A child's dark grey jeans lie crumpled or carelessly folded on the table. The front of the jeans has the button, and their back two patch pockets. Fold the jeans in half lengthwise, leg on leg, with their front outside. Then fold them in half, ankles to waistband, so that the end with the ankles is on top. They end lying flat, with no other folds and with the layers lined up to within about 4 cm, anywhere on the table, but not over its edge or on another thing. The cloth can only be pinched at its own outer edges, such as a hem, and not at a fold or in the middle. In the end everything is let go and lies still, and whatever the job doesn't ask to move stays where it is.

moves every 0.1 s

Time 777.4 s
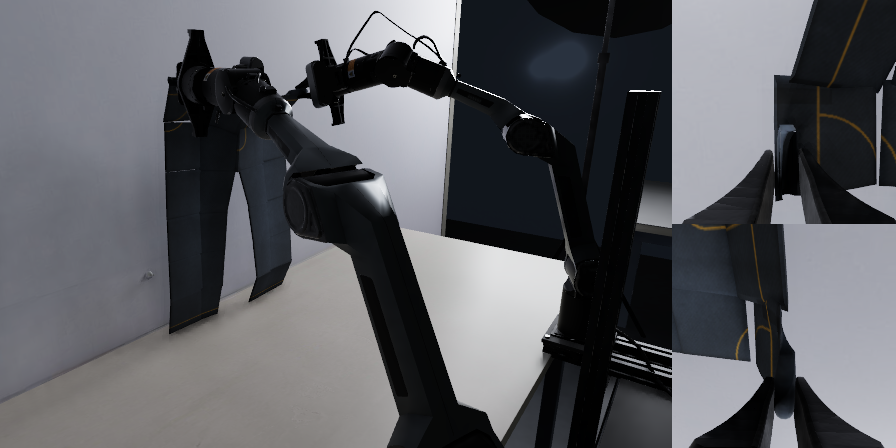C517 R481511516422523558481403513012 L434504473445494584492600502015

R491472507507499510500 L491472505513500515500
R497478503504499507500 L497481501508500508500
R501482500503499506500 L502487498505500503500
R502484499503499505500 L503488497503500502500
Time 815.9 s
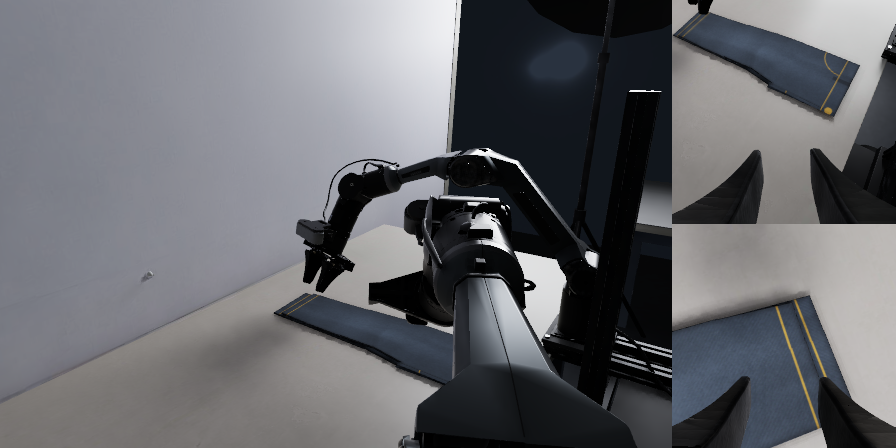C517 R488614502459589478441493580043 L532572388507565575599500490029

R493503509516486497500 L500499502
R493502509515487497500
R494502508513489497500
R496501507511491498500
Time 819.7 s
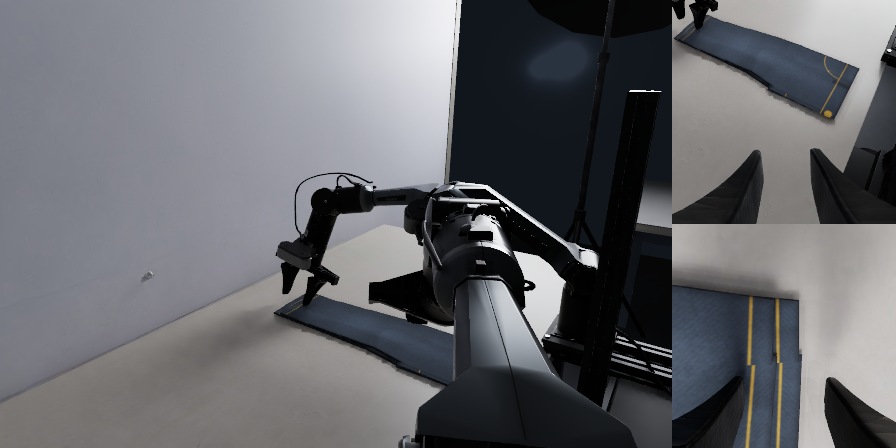C517 R478623506467594488420479556051 L532571388508564576599500490029

R497506499
R497506499
R498507499
R498507498
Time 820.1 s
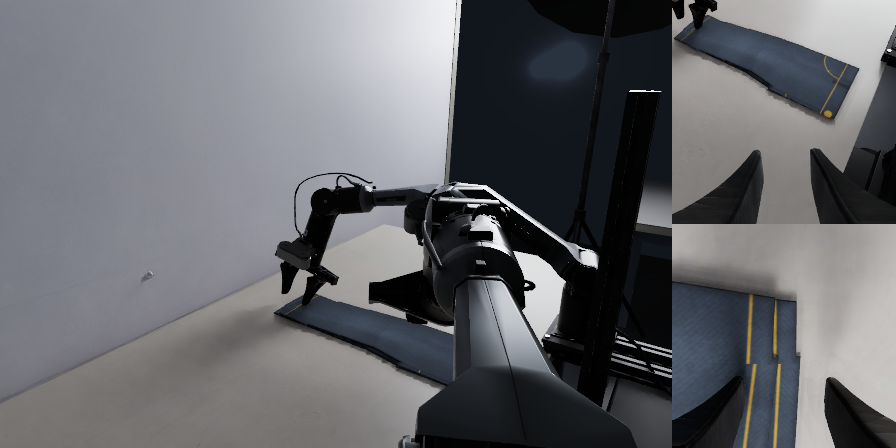C517 R477623506467594488420478556051 L532571388508564576599500490029

R499506499
R500500500500500500500
R500500500
hold
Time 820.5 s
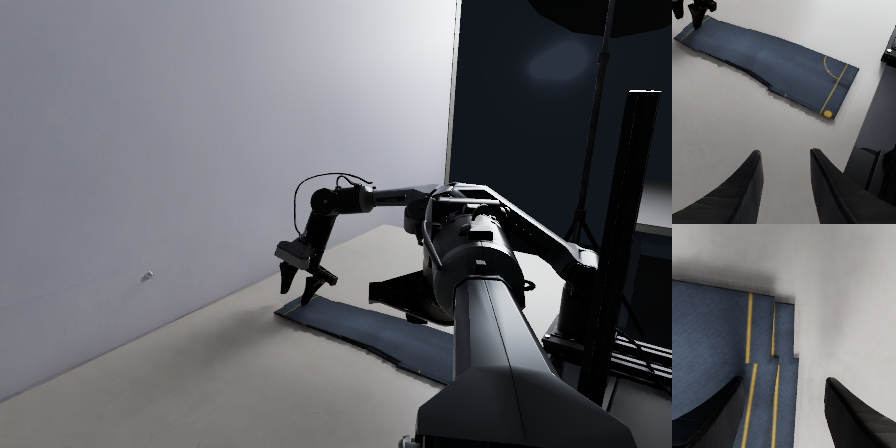C517 R477623506466593488420478556051 L532571388508564576599500490029

hold
hold
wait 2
R503503499500500500492
R503506498500500500492
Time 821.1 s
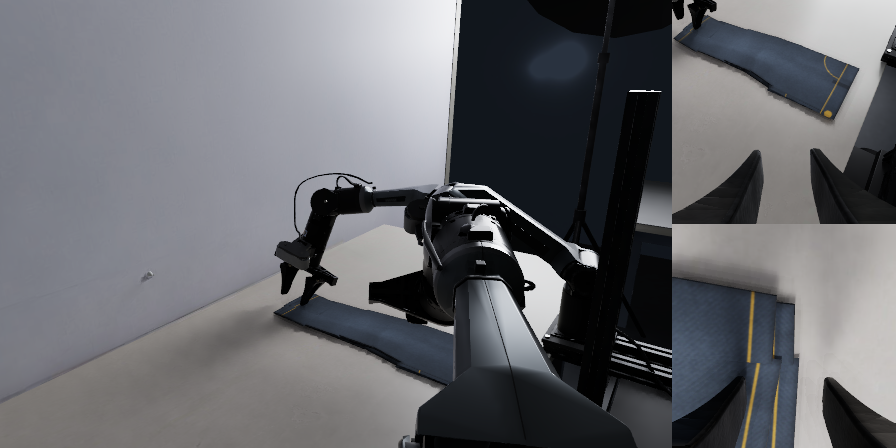C517 R477624505466593488420478556047 L532571388508564576599500490029

R503505499500500500460
R501504500500500500460
R500503501500500500469
R501503500500500500487
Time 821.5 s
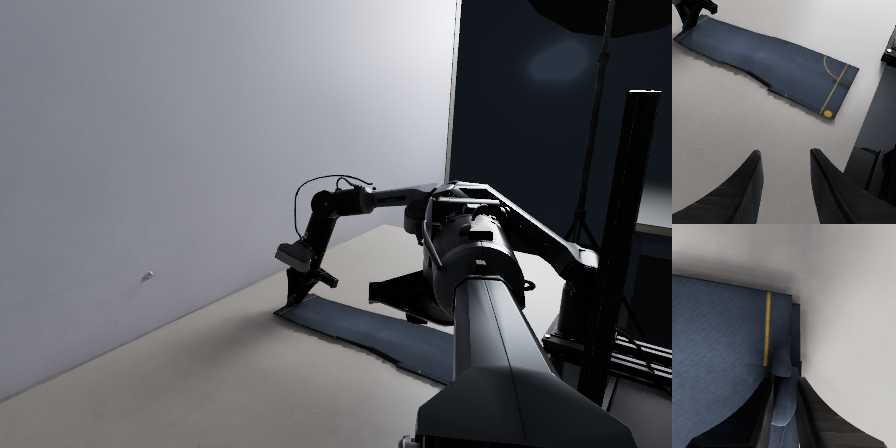C517 R477624505466593488420478556013 L532571388508564576599500490029

R501501501500500500487
R501501501500500500487
hold
hold
hold
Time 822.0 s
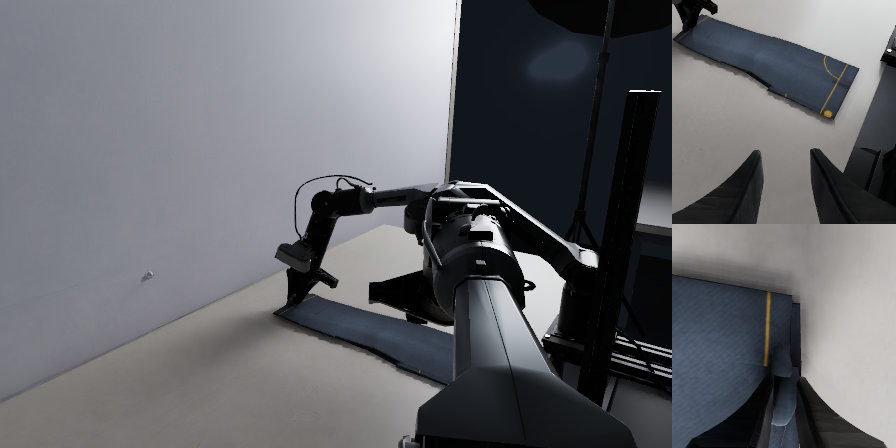C517 R477624505466593488420478556013 L532571388508564576599500490029

hold
hold
hold
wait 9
R501499500501500500517
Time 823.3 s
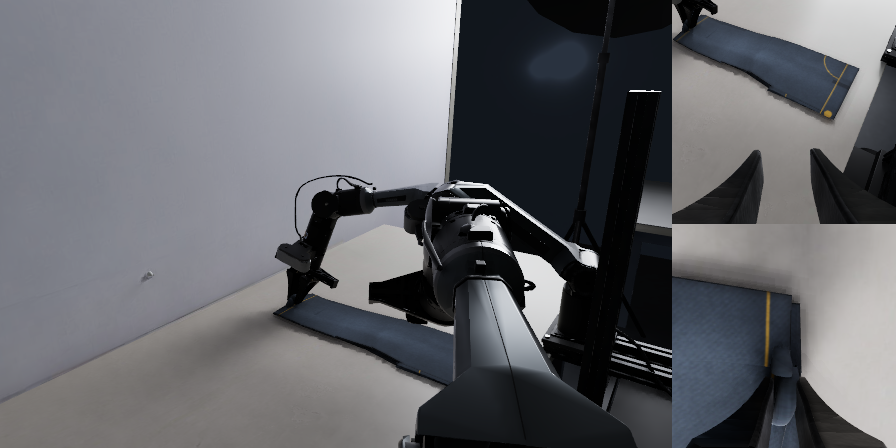C517 R477624505466593488420478556014 L532571388508564576599500490029

R500498501501500500517
R502495503500500499532
R506492505500500499520
R508489509500500498510
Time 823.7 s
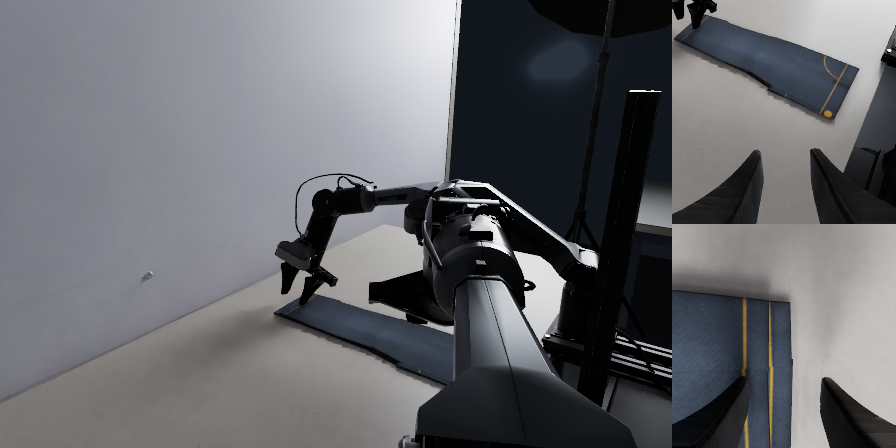C517 R477623506464593488421477557046 L532571388508564576599500490029

R509487513
R507488511
R502488507
R498488501
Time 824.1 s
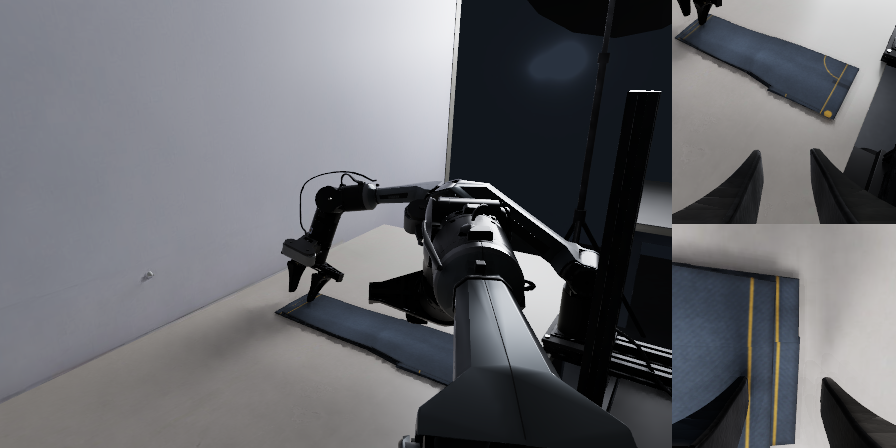C517 R481623509468594487420481557046 L532571388508564576599500490029

R495488498501498503500
R495488498501499503500
R495488498
R495489498
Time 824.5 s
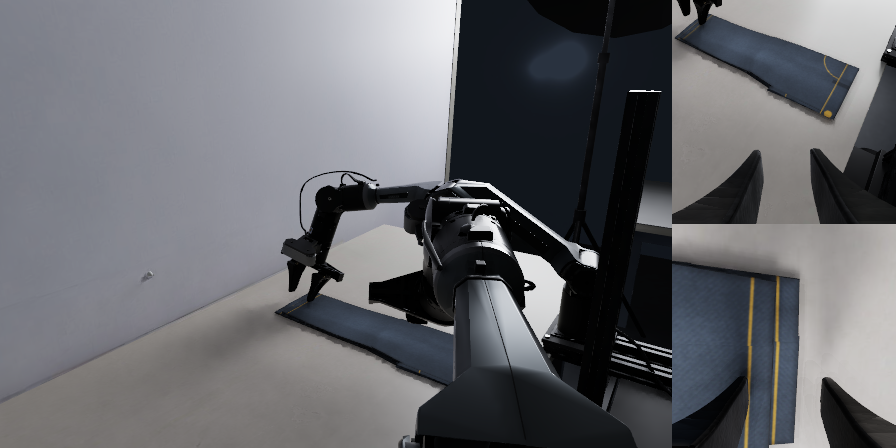C517 R481623509468594488420480557046 L532571388508564576599500490029

R496490498
R496491498
R497494499
R498498499
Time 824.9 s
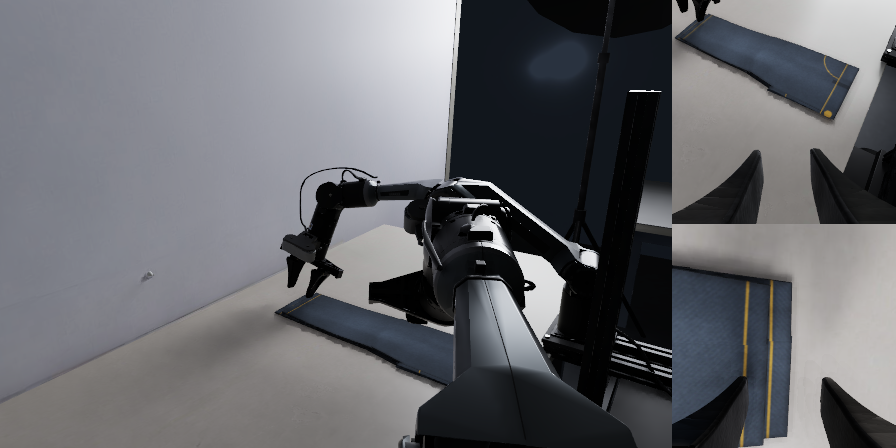C517 R480621510467593488420479556046 L532571388508564576599500490029

hold
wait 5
R501502499
R503505498
R505507497
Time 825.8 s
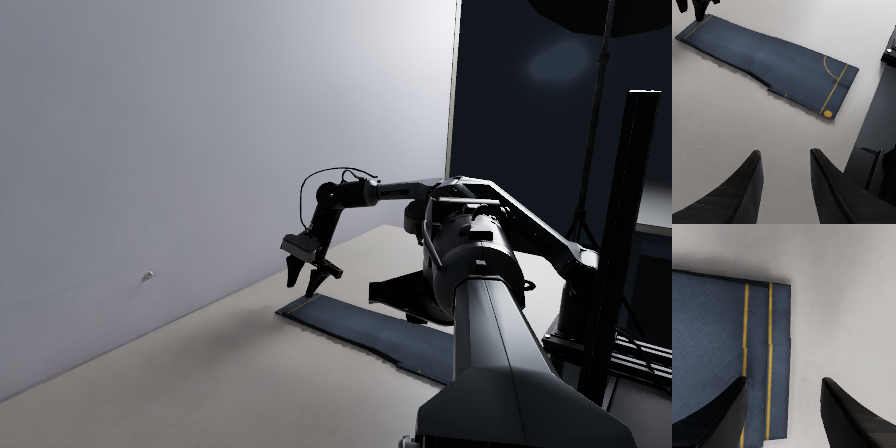C517 R480621509466593488421478557046 L532571388508564576599500490029

R504507497
R501508498
R499508498
R499508499
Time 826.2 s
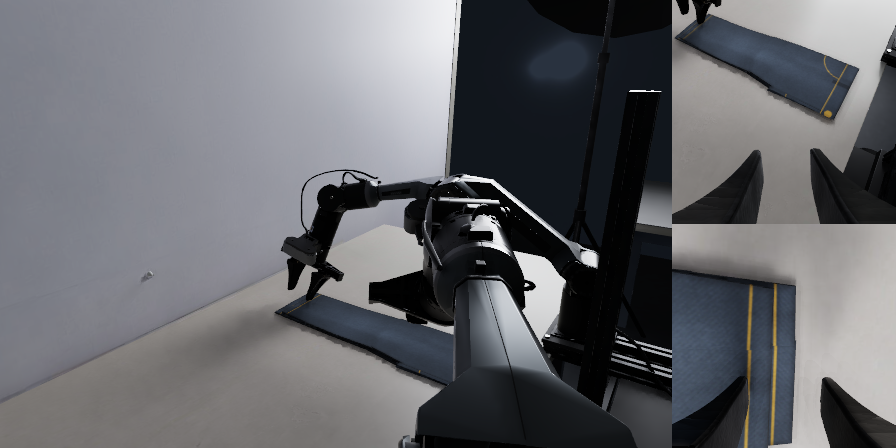C517 R480622509465593489421477557046 L532571388508564576599500490029

R499511499
R499513499
R499513499
R499510499
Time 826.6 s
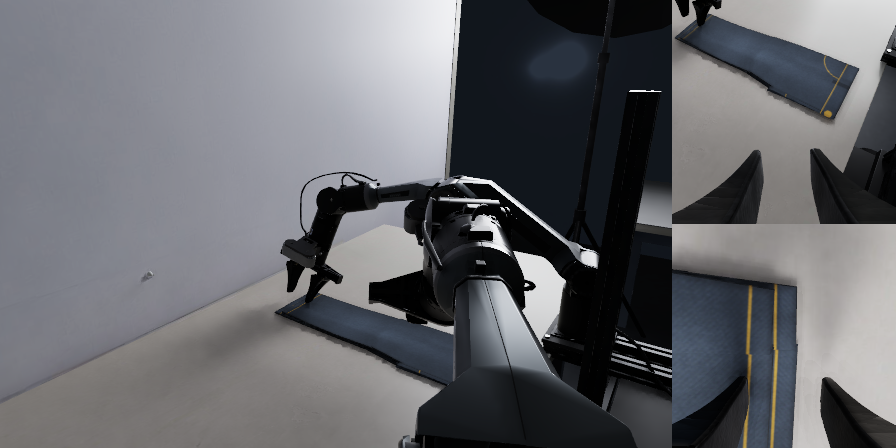C517 R480623508465593489421477557046 L532571388508564576599500490029

R499508499
R500508499
R501509499
R501509499
R501508499
R500500500500500500500
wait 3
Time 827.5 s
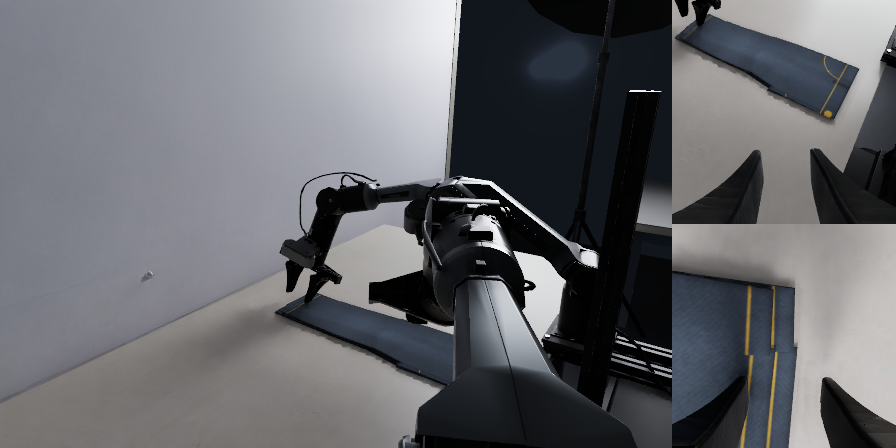C517 R479623508465593489421477557046 L532571388508564576599500490029

R498501501500500499489
R496501503500499499489
R496502504499499498483
R497502505499500498488
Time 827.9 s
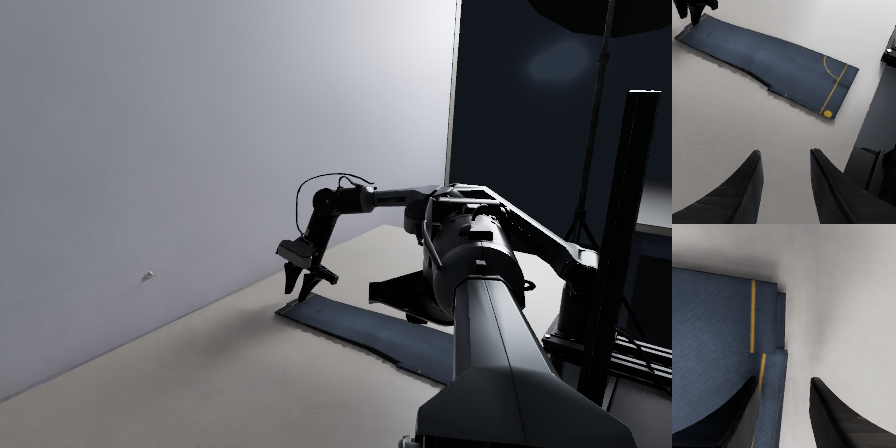C517 R477624509464593488420477555029 L532571388508564576599500490029

R500503504500500498485
R503503503500501498491
R504503503500501498478
R504503503500501498482
